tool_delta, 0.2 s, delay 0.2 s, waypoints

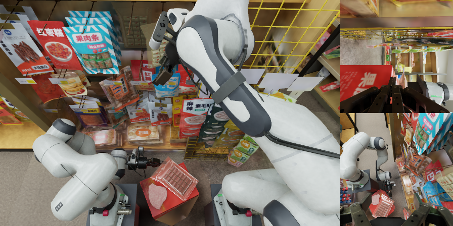R -35 529 470, -49 87 10, 21 0 98, 88. L -19 1293 397, 100 -1 1, -1 -100 0, 2. Camera 1682, 1 86 51, 100 -1 0

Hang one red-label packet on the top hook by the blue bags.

R501500500500500500500 L526500515501484500498
